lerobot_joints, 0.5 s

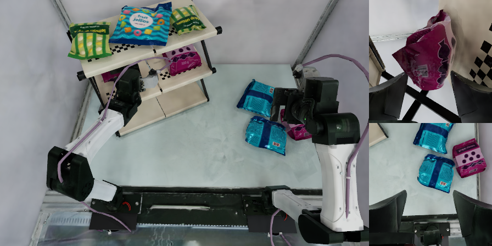R joints 4 60 91 -71 5 4, 236 -302 341, 77 -2 -64, -3 -100 0, 83. L joints -20 81 64 -1 -36 77, 430 291 301, 92 30 -24, -22 -11 -97, 75. Camera -171 6 950, 51 3 -86, 2 -100 -2
{"right_j1.pos": 4.4, "right_j2.pos": 60.2, "right_j3.pos": 90.9, "right_j4.pos": -71.2, "right_j5.pos": 5.0, "right_j6.pos": 3.6, "right_grip.pos": 99, "left_j1.pos": -19.9, "left_j2.pos": 81.1, "left_j3.pos": 63.7, "left_j4.pos": -0.8, "left_j5.pos": -36.2, "left_j6.pos": 77.4, "left_grip.pos": 89}

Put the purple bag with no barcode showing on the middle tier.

{"right_j1.pos": 4.4, "right_j2.pos": 60.2, "right_j3.pos": 90.9, "right_j4.pos": -71.2, "right_j5.pos": 5.0, "right_j6.pos": 3.6, "right_grip.pos": 100, "left_j1.pos": -19.8, "left_j2.pos": 81.9, "left_j3.pos": 63.7, "left_j4.pos": -5.9, "left_j5.pos": -36.9, "left_j6.pos": 76.0, "left_grip.pos": 98}
